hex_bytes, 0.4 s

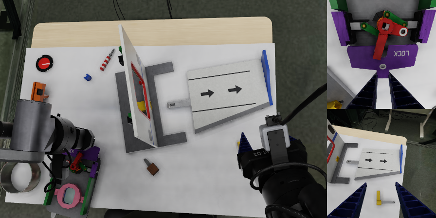R 120 656 85, -17 67 73, 97 0 22, 60. L -342 821 101, -3 100 4, -98 -4 21, 24. Camera 856, -13 97 21, 99 13 0

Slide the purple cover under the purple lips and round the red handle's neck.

8008008008008008006A98208007FF7DB7957F7FFF
